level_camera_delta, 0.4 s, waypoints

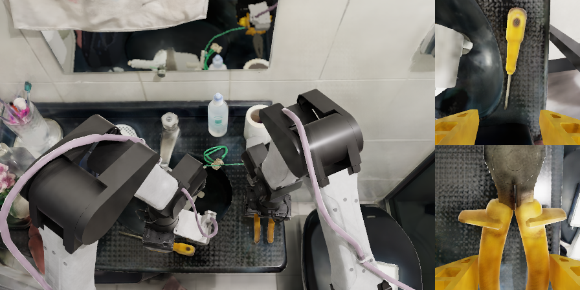R 117 988 320, 2 100 9, 100 -1 -9, 52. L -117 896 246, -11 99 2, -15 0 -99, 47. Camera 1027, 0 89 45, 100 0 0

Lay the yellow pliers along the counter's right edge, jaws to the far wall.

R509523504497496501459 L531533495503506511510
